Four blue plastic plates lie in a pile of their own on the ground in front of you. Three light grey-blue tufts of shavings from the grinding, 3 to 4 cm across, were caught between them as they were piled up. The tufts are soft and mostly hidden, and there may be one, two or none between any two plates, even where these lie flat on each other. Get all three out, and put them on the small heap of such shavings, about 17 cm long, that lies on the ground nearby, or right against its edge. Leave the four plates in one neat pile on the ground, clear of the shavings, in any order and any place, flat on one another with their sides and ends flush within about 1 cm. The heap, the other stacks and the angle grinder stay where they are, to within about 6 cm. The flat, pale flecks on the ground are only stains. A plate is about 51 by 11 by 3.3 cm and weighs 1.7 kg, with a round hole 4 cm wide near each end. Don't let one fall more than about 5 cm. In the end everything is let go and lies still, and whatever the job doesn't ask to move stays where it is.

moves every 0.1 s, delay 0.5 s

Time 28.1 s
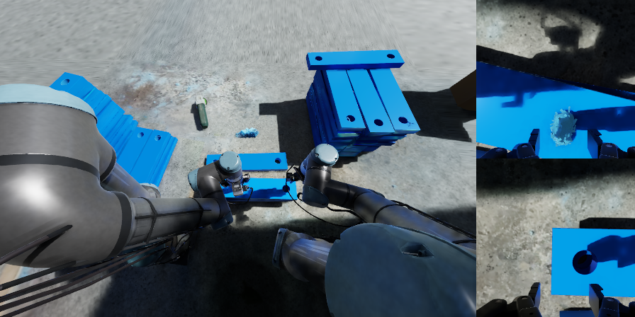C567 R568695303500600500400500502056 L492704302500600500402500479046

L500509499
L500508499
L500507499
L500506499
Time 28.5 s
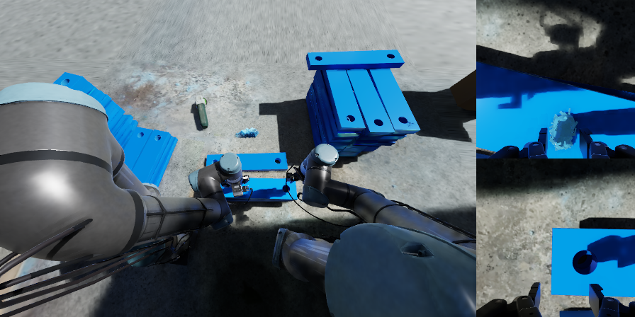C567 R568695303500600500400500502056 L492706302500600500402500479039

L500506499
L500505499
L500505499
L500505499
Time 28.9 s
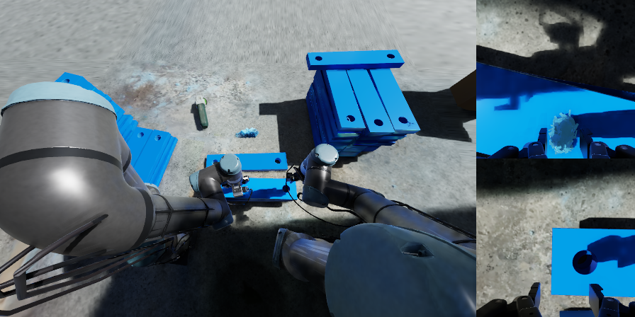C567 R568695303500600500400500502056 L492709302500600500402500479039

L500505499
L500505499
L500504499
L500504499
